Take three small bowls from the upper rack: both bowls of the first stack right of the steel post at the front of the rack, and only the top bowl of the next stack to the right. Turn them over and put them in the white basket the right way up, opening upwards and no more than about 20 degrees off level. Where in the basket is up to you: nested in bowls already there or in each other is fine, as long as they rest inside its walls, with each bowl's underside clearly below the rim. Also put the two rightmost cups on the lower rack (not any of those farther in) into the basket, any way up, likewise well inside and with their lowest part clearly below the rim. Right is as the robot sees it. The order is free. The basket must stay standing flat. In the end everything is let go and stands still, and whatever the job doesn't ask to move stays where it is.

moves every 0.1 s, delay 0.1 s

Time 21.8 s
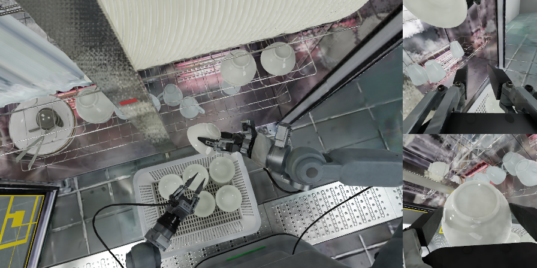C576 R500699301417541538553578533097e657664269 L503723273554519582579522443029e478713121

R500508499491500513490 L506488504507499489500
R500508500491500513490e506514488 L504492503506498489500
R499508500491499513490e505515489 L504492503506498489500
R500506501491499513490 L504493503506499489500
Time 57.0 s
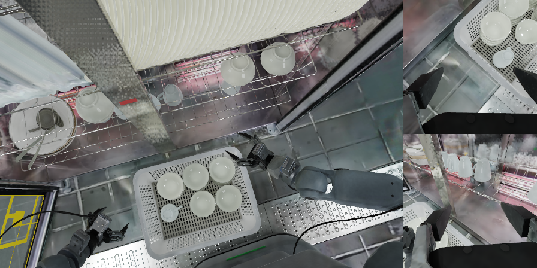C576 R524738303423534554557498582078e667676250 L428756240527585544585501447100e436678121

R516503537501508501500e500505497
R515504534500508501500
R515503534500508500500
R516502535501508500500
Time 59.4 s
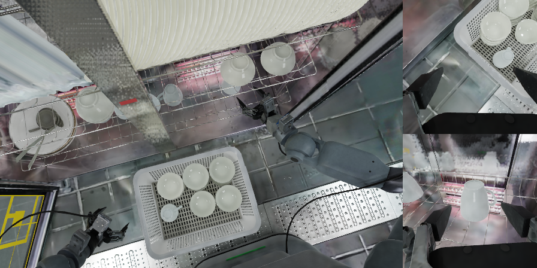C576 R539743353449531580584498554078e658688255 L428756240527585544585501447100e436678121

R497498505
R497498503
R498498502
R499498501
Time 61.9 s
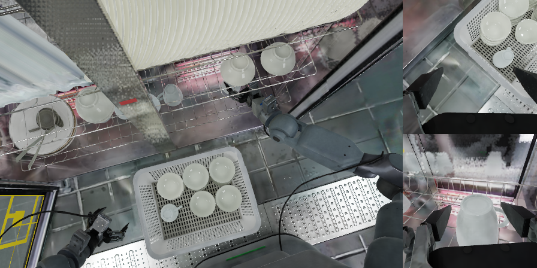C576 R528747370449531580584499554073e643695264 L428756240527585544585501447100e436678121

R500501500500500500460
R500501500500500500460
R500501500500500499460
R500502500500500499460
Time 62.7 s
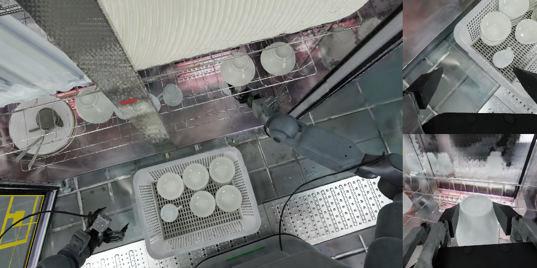C576 R529746369449530580584499554052e645694263 L428756240527585544585501447100e436678121

R516478476503500502490
R515477474504500502490
R514477473504500503490
R514478472504499503490
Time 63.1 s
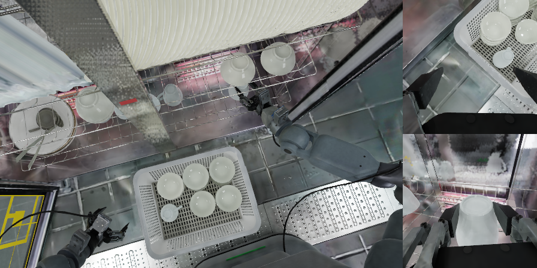C576 R535739360449525582585499553052e654691257 L428756240527585544585501447100e436678121

R515479473504499503490
R516480472503500502490
R510486471502499501490
R504490470501497500490
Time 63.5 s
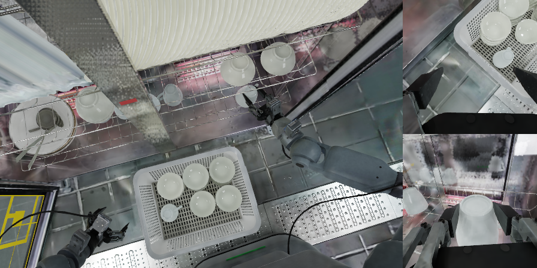C576 R542731349448520583584499554052e662685251 L428756240527585544585501447100e436678121

R494500469499495499490
R488505469499494499490
R482508467499493499490e501506493
R481510467499493498490e500507493
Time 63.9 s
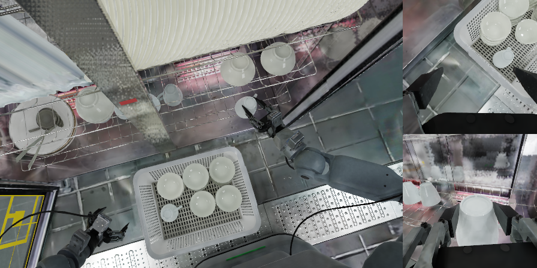C576 R539732337443521579581498559052e665682248 L428756240527585544585501447100e436678121

R481509469499493498490
R480508469499493499490
R480509468499493499490
R480510468498493498490
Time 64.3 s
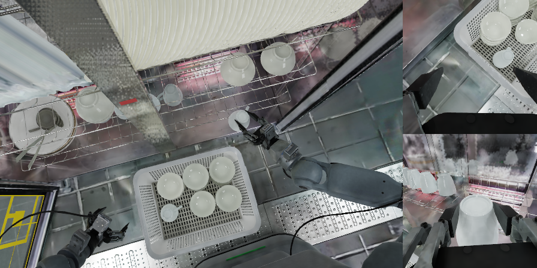C576 R532736325436524573575496566052e665684247 L428756240527585544585501447100e436678121

R481512467498493498490
R481513466498493498490
R481510468499493498490
R480509468499493498490
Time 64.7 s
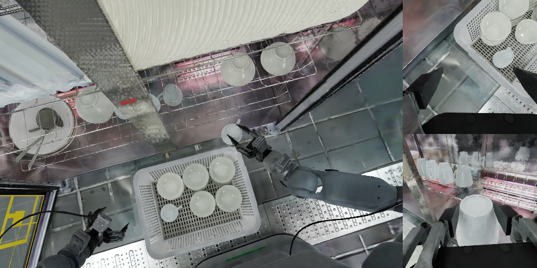C576 R525741312430527566568495573052e664687246 L428756240527585544585501447100e436678121

R480509467498493499490
R480509468498493499490
R481509469499493498490
R481509468499493498490
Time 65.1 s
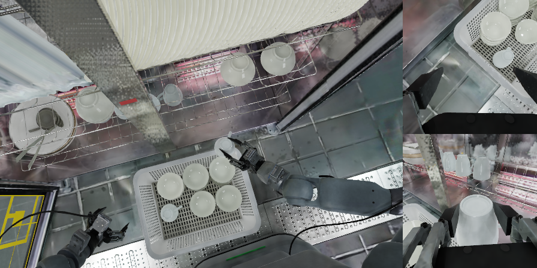C576 R517745300425531559561495579052e662690246 L428756240527585544585501447100e436678121

R481509468499493499490e494513495
R481509468499493499490e493513494
R481510469498493499490
R482509470499493498490
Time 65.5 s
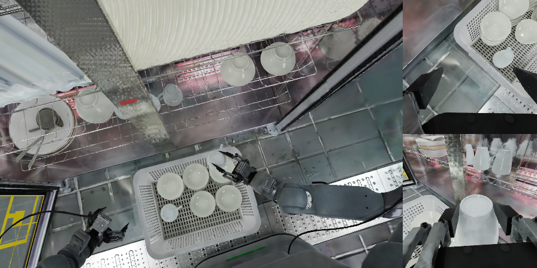C576 R510750287421533551552495585052e659695245 L428756240527585544585501447100e436678121

R482510469499493498490
R481509468499493498490
R481509469499493499490
R482509470499493499490
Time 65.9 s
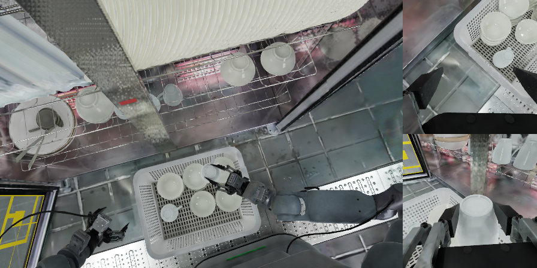C576 R503754274417537542544495590052e655700245 L428756240527585544585501447100e436678121

R482510470499493498490
R482510470499493498490
R481509470499493499490
R481509470499494498490e486515496
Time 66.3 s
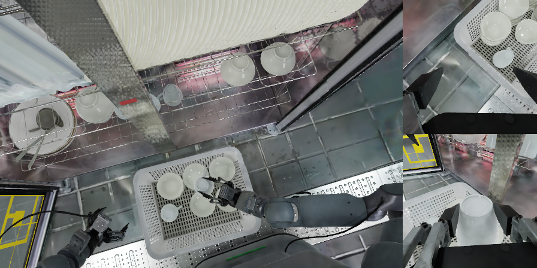C576 R496759262414539533534496594052e650704245 L428756240527585544585501447100e436678121

R481509470499494498490e486515495
R481509469498493499490
R483511470499493498490
R483510471499493498490
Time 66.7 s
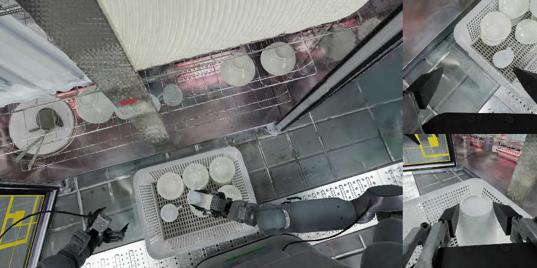C576 R488763249413542525526497597052e644710244 L428756240527585544585501447100e436678121

R482511471499493499490
R482513472499493498490
R485514474499494498490
R488519479500495499490
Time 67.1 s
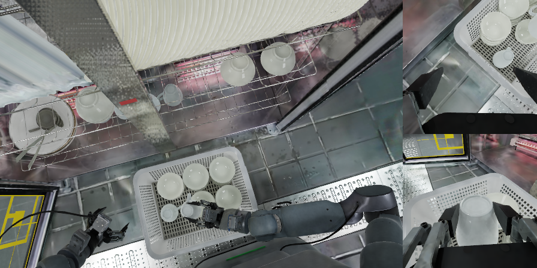C576 R482768237412545515516498599052e638714244 L428756240527585544585501447100e436678121

R491528482500495499490
R493530485500495499490
R495532488500496499490
R496534490500496499490
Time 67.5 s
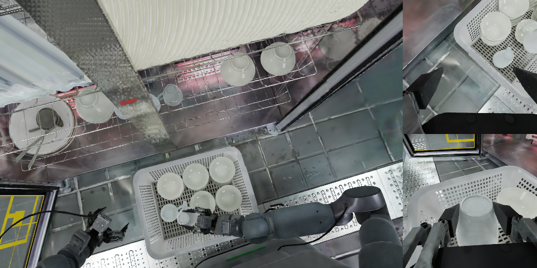C576 R478778230412546509509498600052e632718244 L428756240527585544585501447100e436678121

R498530492500496499490
R499530495
R498530497500498500490e491508491
R499521498
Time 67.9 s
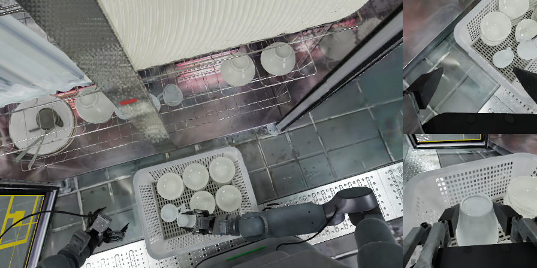C576 R477790227412547505504498600052e628720243 L428756240527585544585501447100e436678121

R501515500
R500512502
R501516501
R503518501
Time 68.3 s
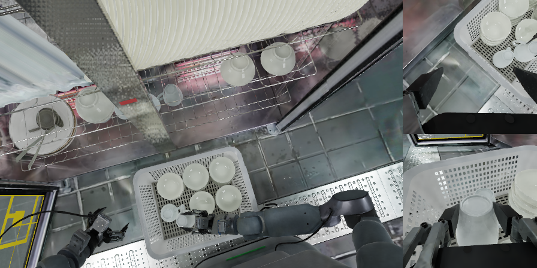C576 R476795226411546504504499600052e626722241 L428756240527585544585501447100e436678121

R504516500
R502513499
R501511499
R500509499
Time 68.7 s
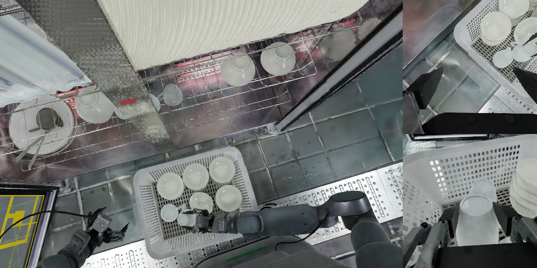C576 R477801227412547504504498600052e624723240 L428756240527585544585501447100e436678121

R500506499
R500505499
R500506499
R500506498
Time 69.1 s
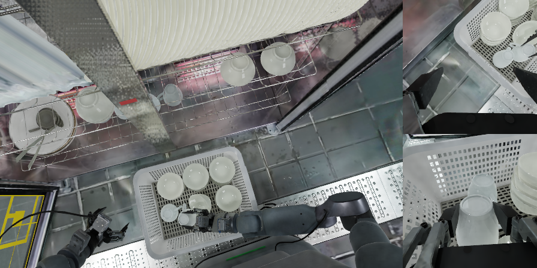C576 R477804227412547504504498600052e623723240 L428756240527585544585501447100e436678121

R499504498
R499503498
R500501499
R501501499
